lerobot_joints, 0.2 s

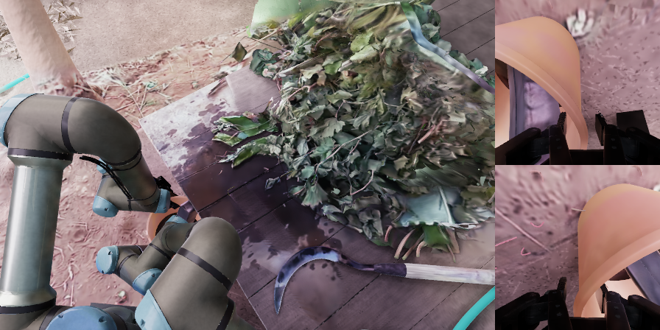R joints 152 -19 79 -131 -119 144, 282 233 -284, 29 -49 -82, 94 28 17, 39. L joints 90 -24 114 -178 -125 74, 475 285 -270, -3 -57 -82, 95 24 -20, 40. Camera 12 14 949, 47 1 -88, 8 -100 3
{"right_j1.pos": 151.9, "right_j2.pos": -19.1, "right_j3.pos": 79.2, "right_j4.pos": -130.6, "right_j5.pos": -119.0, "right_j6.pos": 144.0, "right_grip.pos": 45, "left_j1.pos": 90.1, "left_j2.pos": -24.0, "left_j3.pos": 114.0, "left_j4.pos": -177.8, "left_j5.pos": -125.0, "left_j6.pos": 73.7, "left_grip.pos": 45}

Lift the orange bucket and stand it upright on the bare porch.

{"right_j1.pos": 151.7, "right_j2.pos": -19.2, "right_j3.pos": 79.4, "right_j4.pos": -130.7, "right_j5.pos": -119.1, "right_j6.pos": 144.1, "right_grip.pos": 0, "left_j1.pos": 90.0, "left_j2.pos": -24.0, "left_j3.pos": 114.1, "left_j4.pos": -177.7, "left_j5.pos": -125.1, "left_j6.pos": 73.7, "left_grip.pos": 0}
